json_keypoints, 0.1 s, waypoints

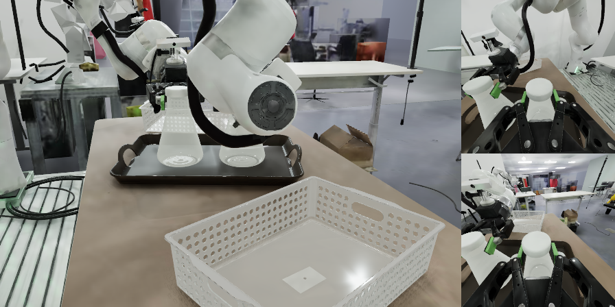R 605 88 141, 18 97 -18, 98 -18 0, 54. L 464 119 140, -12 -98 -18, -99 12 0, 55. Camera 343 -731 327, 26 91 -33, 96 -27 0
{"right": {"points": [583.0, -27.8, 163.4, 568.0, 95.0, 141.5, 641.2, 81.3, 141.4]}, "left": {"points": [478.2, 236.4, 162.0, 427.2, 123.6, 140.1, 501.3, 114.8, 140.0]}}

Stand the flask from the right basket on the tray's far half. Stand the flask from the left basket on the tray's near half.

{"right": {"points": [581.7, -28.1, 163.9, 552.7, 97.2, 142.0, 653.0, 78.9, 142.2]}, "left": {"points": [477.1, 237.8, 163.6, 413.4, 126.1, 142.1, 514.7, 114.8, 141.9]}}
